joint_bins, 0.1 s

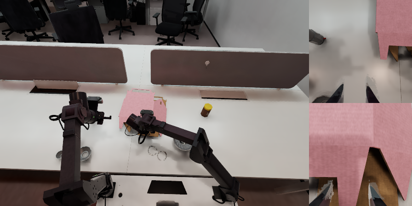R joints 62 138 127 -64 32 62, 324 120 72, 53 -5 -84, -7 -100 1, 43. L joints 18 69 76 -66 9 18, 280 360 221, 49 -1 -87, -4 -100 -1, 25. Camera -100 75 817, 64 0 -77, 2 -100 2

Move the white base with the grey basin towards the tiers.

119 114 116 131 109 99 128 110 128 127 126 124 124 70
